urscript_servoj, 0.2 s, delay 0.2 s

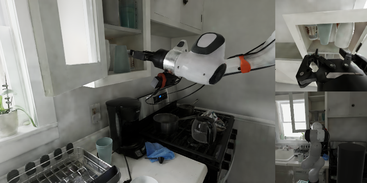R joints 36 -29 -13 -125 -140 150 134, 582 171 602, 97 5 23, -6 100 2, 88. Camera 86 621 579, 73 -65 -22, -67 -74 -3
servoj([0.6210, -0.4987, -0.2244, -2.1730, -2.4434, 2.6154, 2.3351])
rq_move(0)

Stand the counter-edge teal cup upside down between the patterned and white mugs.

servoj([0.6056, -0.5209, -0.2073, -2.2022, -2.4124, 2.6064, 2.2938])
